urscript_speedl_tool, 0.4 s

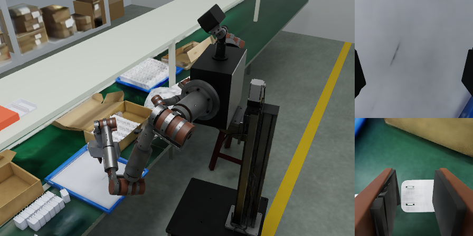R -236 1204 1516, -57 82 6, 10 0 99, 24. L -360 1150 1287, 2 97 26, 100 0 -10, 70. Base. Camera 1286, 0 56 83, 100 0 0

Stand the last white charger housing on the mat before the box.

speedl(in_tool([0.140, 0.139, -0.066, -0.13, 0.00, 0.19]), a=5) # right
rq_move(126) # right
speedl(in_tool([0.000, 0.000, 0.000, 0.00, 0.00, 0.00]), a=5) # left
rq_move(9) # left
set_base([0.000, 0.000, 0.000])
